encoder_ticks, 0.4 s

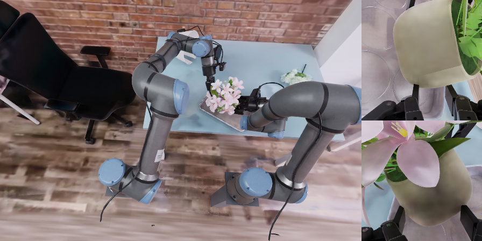R joints -95 -118 -137 14 148 -47, 461 -252 87, 33 82 -47, 88 -45 -18, 70. L joints -110 -138 -58 -109 64 90, 517 -146 100, -63 -24 -74, -78 30 55, 35. Camera -172 11 1047, 46 2 -89, 6 -100 1
967,707,486,2202,3729,1517,70,795,482,1394,808,2777,3075,35

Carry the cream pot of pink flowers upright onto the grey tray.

910,659,499,2143,3774,1495,70,759,363,1556,689,2782,3063,34
